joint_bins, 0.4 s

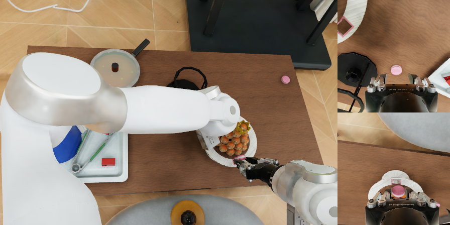R joints -2 33 -82 133 -74 0 -68, 325 -159 338, 47 7 -88, -13 99 0, 32. L joints -9 -77 85 -84 32 28 71, 499 47 274, 38 22 -90, -49 87 0, 53. Camera 158 198 1068, 39 -20 -90, -10 -98 18

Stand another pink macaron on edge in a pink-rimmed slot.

126 128 126 126 125 127 130 77 129 128 127 128 129 128 129 132
